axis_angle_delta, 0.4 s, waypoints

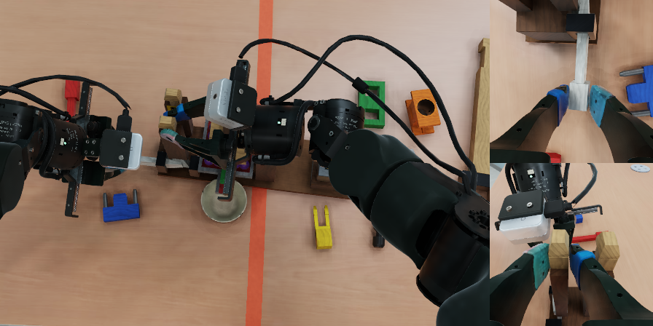R 315 97 155, 10 97 -22, 100 -10 1, 14. L 310 177 37, 14 -48 -87, -98 9 -20, 16. Camera 44 4 914, 29 1 -96, 3 -100 0

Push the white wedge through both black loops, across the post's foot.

right position: 0.0 0.0 0.0; rotation: -0.04 0.89 0.45 0.1; gripper: 0.0
left position: 0.0 -0.6 0.2; rotation: -0.95 -0.08 -0.30 1.2; gripper: 1.3
